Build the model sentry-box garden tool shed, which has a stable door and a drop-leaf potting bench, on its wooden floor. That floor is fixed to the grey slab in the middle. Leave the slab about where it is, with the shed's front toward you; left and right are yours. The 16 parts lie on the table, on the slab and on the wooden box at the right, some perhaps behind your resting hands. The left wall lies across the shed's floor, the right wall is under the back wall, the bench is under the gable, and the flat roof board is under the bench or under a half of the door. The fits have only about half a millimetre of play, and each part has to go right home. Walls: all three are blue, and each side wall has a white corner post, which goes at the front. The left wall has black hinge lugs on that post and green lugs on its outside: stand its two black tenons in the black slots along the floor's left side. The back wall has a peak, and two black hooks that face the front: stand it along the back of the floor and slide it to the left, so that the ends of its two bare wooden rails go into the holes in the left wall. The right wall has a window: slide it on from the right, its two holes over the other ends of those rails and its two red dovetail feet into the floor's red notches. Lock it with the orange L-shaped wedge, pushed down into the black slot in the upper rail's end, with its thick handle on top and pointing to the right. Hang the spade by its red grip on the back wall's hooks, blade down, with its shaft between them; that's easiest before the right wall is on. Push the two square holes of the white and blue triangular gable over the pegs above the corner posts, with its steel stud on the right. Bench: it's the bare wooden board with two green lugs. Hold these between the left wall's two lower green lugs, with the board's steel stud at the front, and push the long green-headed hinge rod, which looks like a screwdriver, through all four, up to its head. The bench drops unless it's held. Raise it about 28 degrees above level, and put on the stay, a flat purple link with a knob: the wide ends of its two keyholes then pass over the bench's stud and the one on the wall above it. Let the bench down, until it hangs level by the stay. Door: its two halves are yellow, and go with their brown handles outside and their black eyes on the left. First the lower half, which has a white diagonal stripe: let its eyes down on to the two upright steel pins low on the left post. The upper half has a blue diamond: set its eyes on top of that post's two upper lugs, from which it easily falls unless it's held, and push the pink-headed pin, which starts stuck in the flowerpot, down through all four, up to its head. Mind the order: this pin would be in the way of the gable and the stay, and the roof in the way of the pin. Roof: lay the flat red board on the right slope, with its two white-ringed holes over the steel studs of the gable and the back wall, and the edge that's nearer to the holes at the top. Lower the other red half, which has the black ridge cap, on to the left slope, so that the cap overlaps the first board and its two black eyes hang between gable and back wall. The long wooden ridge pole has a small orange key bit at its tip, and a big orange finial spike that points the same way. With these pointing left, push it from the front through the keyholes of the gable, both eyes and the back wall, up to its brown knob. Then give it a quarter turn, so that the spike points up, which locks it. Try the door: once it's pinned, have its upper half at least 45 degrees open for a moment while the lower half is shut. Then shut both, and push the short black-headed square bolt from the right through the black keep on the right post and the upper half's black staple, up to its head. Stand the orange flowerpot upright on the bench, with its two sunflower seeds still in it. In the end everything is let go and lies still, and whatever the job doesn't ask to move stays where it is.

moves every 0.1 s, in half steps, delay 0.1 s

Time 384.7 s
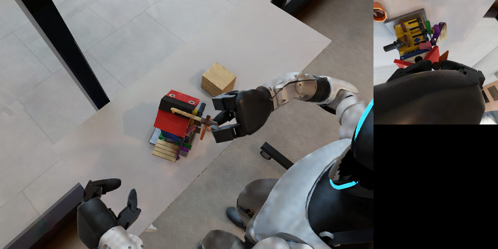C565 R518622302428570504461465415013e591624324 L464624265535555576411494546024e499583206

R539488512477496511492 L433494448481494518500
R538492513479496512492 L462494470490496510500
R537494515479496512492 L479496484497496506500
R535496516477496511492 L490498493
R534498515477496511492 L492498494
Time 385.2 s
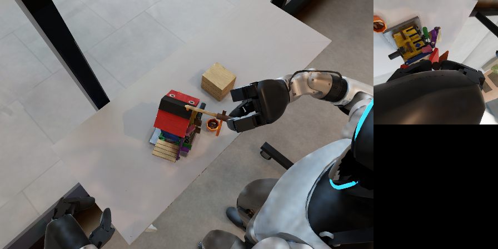C565 R526621305424564491467450420013e601622321 L455623258529566570412490546024e499583206

R528506512477498511492 L492498494
R522514509479498512492 L492498494
R520520509479500512492 L493498496
R521526507480500511492 L496498496
R520526506480500511492
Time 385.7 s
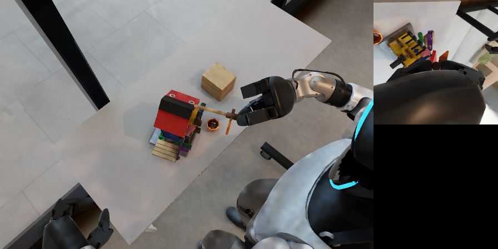C565 R532623307418553478475432431013e606624316 L454623257528566570411489545024e499583206

R515526505480500511492
R510530502481502510492
R506536497484502507492
R503538494486502505492
R500538494486502505492
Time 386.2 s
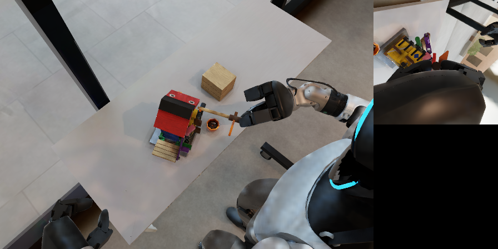C565 R534628307413541472481421442013e606628311 L454623257527566570411489545024e499583206

R500538494486502505492
R500538494487502507492
R499532496490502504492
R496528496491502503492
R493524496494502503492
